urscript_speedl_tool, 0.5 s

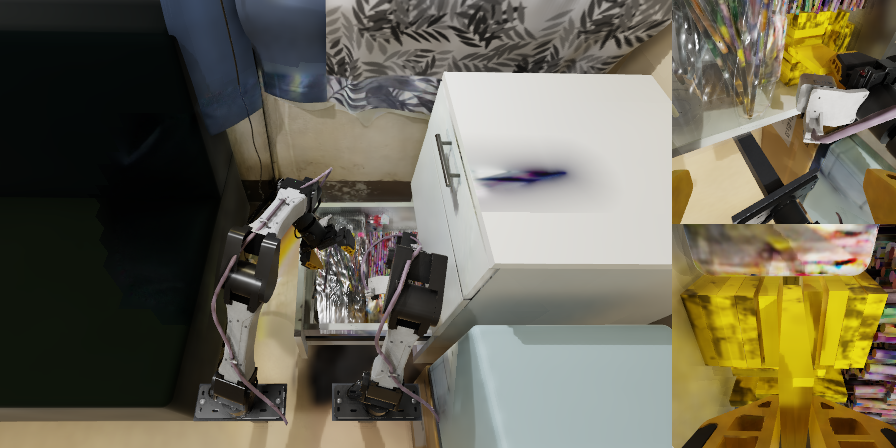R 213 1017 402, 16 99 -1, 0 1 100, 12. L 15 879 455, 55 78 -31, 83 -54 13, 90. Camera 1299, 2 84 54, 100 -2 0

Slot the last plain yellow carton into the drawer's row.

speedl(in_tool([0.004, 0.001, 0.023, 0.00, 0.00, 0.00]), a=5) # right
rq_move(255) # right
speedl(in_tool([0.000, 0.000, 0.000, 0.00, 0.00, 0.00]), a=5) # left
rq_move(10) # left
